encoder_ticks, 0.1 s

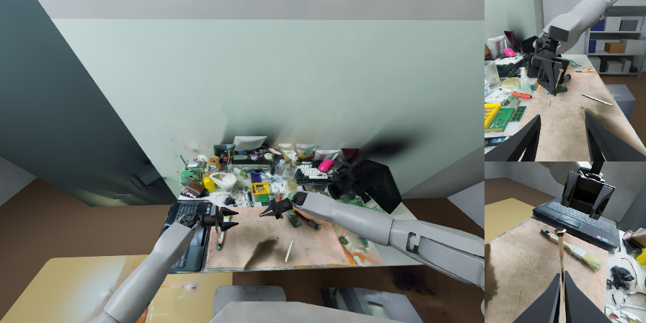R joints -45 -47 84 85 -36 36 53, 434 -40 123, -30 93 -22, 90 35 27, 4. L joints -7 35 -20 -97 30 -12 66, 404 86 156, 6 -100 0, -100 -6 0, 46. Torso joints -205. Base. Camera 157 59 801, 69 0 -72, 0 -100 0
1538,1509,3008,3017,1633,2460,2648,4,1966,2446,1821,942,2386,1912,2794,46,-205,0,0,2048

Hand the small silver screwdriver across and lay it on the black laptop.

1564,1501,3003,3032,1575,2443,2618,0,1972,2437,1812,937,2377,1919,2784,45,-205,0,0,2048
